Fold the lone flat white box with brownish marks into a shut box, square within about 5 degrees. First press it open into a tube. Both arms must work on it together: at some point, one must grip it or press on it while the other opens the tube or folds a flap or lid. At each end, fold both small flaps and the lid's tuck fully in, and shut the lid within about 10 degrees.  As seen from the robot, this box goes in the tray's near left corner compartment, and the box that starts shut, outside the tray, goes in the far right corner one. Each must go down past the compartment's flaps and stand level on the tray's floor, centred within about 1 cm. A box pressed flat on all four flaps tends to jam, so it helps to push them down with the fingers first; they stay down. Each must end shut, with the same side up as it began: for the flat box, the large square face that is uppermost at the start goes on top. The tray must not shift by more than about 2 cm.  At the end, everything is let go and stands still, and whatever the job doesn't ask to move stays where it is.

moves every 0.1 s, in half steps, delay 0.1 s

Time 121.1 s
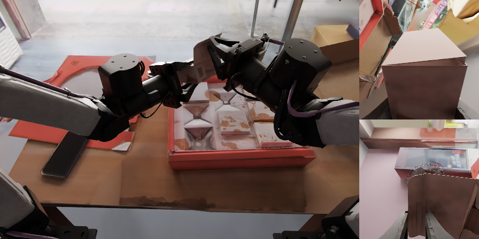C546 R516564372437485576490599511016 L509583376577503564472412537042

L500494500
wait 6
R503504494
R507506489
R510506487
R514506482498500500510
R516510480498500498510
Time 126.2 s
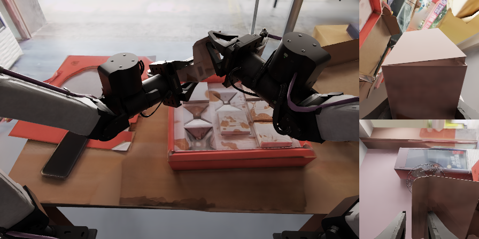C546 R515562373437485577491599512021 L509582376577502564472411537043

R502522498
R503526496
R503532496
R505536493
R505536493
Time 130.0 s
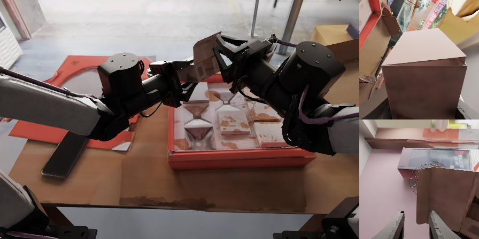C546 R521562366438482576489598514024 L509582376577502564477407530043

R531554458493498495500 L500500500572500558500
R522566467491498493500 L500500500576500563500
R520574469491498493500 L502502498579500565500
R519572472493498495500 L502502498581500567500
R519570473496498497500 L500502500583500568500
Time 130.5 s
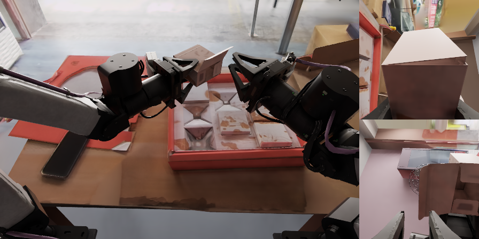C546 R527569358438484577490599513024 L509582377577502564512401488042

R508550485 L500502500561500551500
R500524496 L500502500538500534500
R496502499 L502502498520502518500
R496502499 L500502500511502511500
R498502498 L502502498507502505500
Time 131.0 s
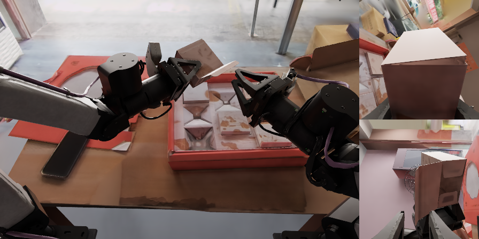C546 R528575357438486577491599510024 L509581377577502564532412465043

R498502498 L502502498504502503500
R498504498 L504502498
R498506498
R498506498
R498506498
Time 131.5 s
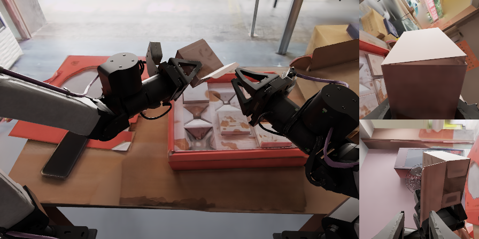C546 R528574357438485577490599512024 L509581376577502564533413463043

R500508498
R500508498
R500506500
L500504500
L500506500
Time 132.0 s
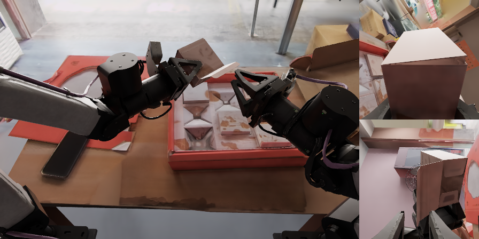C546 R528575357437485577491599511024 L509581376577501563533413462043

L500506500
L500506500
L500506500
L498506500
R493498509 L498506500
R484494520 L500506500
R479488527500500500495 L500506500
R478472531504500503495 L500506500
R485460522509500507492 L498506500
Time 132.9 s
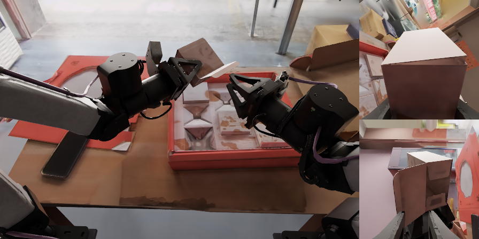C546 R526579361437491577494600506020 L509581376577501563532413462043

R488460514509500507495 L500506500
R493464505509500505493 L500506500
R494468503509500505494 L500506500
R496470502507500505495 L500506500
R496474502506500503500 L500504500
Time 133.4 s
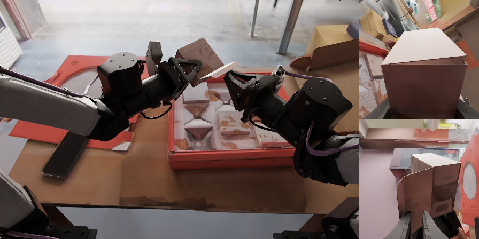C546 R524577362437489577493599508008 L509581376577501563532413462043

R496474502506500503500 L500504500
R496474502506500503500
R496478502504500503500
R498484500 L498504500
R495480505 L498504500485500490500
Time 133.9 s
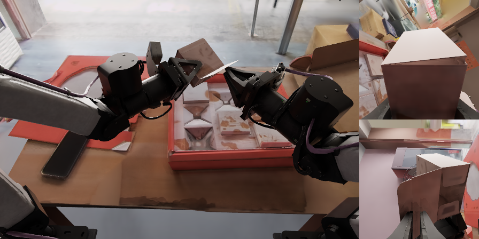C546 R524575362437487577491599510007 L509581376577501563532413462043

R491476507 L500504500471500477500
R488474514 L500502500458500467500
R486482516 L500502500451500462500
R485494522493502495500 L500502500449500460500
R483502522491502493500 L500502500446500458500
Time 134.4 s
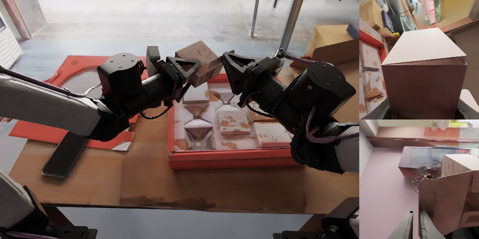C546 R522566364437481575488598515007 L509581376577501563516403482043

R481506527491502493500 L498502500446500458500
R481506528491502493500 L498502500446500456500
R482506530491502495500 L498500500446500456500
R482508530491502495500 L500500500446500456500
R487512522493502495500 L500500500460500469500
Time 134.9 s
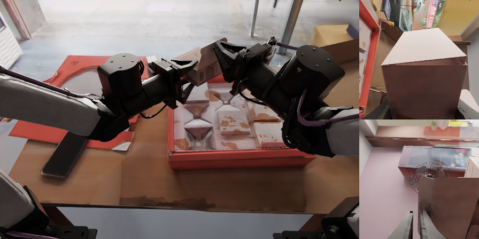C546 R518562369437482575488598514007 L509582376578502563491401514043

R488514520493502495500 L500500500464500470500
R488516518493502495500 L498500502467500474500
R488514520493504495500 L498498502467500474500
R490514517493504495500 L500498500473500479500
R495516511493504495500 L502498500482500486500
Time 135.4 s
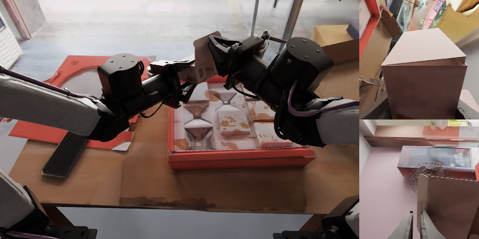C546 R515562372437483575489598513007 L509582376578502563475409533043

R499520508493504495500 L500498500491500493500
R501524506493502495500 L500498500496498497500
R501528506493502495500
R501528506493502495500
R501528506495502495500
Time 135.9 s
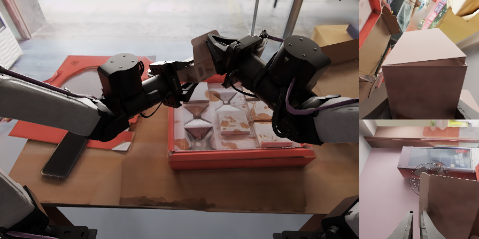C546 R515562373437483576489599513007 L509582376578502563473411536043

R503526506495502495500
R502524504496502497500
R502522502496502497500
R504522501496502497500 L500496500
R504522501496502497500 L500496500
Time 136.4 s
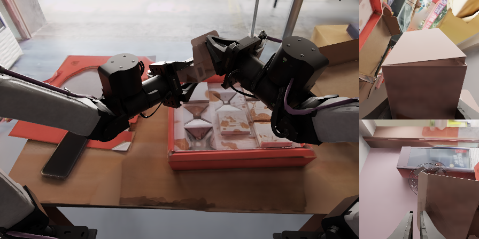C546 R514562373437483576489599513007 L509583376577502564473411536043

R504520501496502497500 L500494500
R504518501496502497500 L500496500
R504512501 L500496500
R502506502498502496507 L500494500
R502500502498502498507 L500496500
